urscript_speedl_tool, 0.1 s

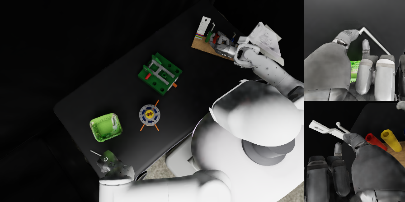R 341 1035 582, -24 7 97, 97 0 24, 14, tips -40 -84 193, -38 -105 192, -22 -78 94, -2 -80 88, 17 -86 79. L -228 1183 -90, -9 98 -19, -91 0 42, 17, tips -49 83 188, -49 110 189, -27 82 91, -7 83 86, 12 89 76. Camera 1208, -1 98 20, 100 1 0

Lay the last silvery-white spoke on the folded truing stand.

speedl(in_tool([0.000, 0.000, 0.000, 0.00, 0.00, 0.00]), a=5) # right
rq_move(211) # right
set_thumb([0.000, 0.000, 0.000]) # right
set_index([0.000, 0.000, 0.000]) # right
set_middle([0.000, 0.000, 0.000]) # right
set_ring([0.000, 0.000, 0.000]) # right
set_little([0.000, 0.000, 0.000]) # right
speedl(in_tool([-0.001, 0.001, 0.010, 0.00, 0.00, 0.00]), a=5) # left
rq_move(211) # left
set_thumb([0.000, 0.000, 0.000]) # left
set_index([0.000, 0.000, 0.000]) # left
set_middle([0.000, 0.000, 0.000]) # left
set_ring([0.000, 0.000, 0.000]) # left
set_little([0.000, 0.000, 0.000]) # left
